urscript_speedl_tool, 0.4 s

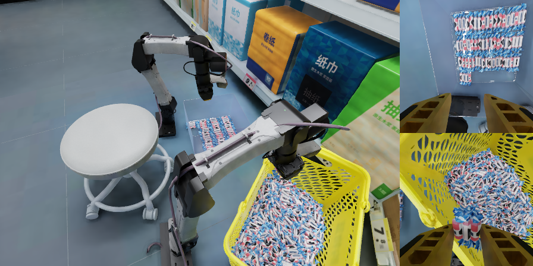R 247 532 332, 28 95 12, 40 -1 -92, 30. L 28 602 767, 13 99 8, 15 6 -99, 39. Camera 821, 0 75 66, 100 0 0

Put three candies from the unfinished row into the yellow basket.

speedl(in_tool([-0.062, 0.133, 0.219, -0.03, -0.18, -0.09]), a=5) # right
rq_move(193) # right
speedl(in_tool([-0.092, 0.009, 0.193, 0.09, -0.45, 0.00]), a=5) # left
rq_move(154) # left
